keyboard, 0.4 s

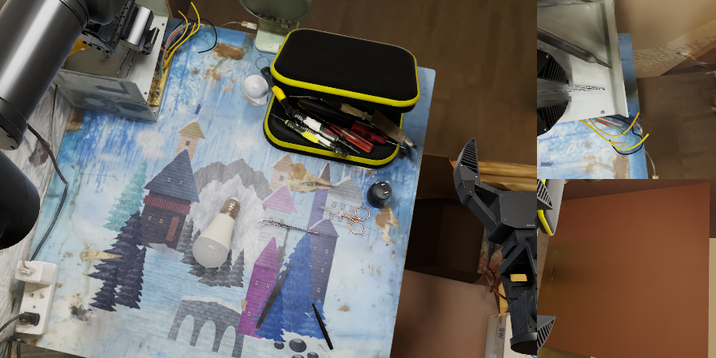R 305 745 256, 0 22 98, 100 -2 0, 94. L -209 891 458, -2 97 24, 93 11 -34, 17. Camera 1000, 0 97 25, 100 0 0

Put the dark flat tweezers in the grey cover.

L> d8 r24 s11 e1 j1
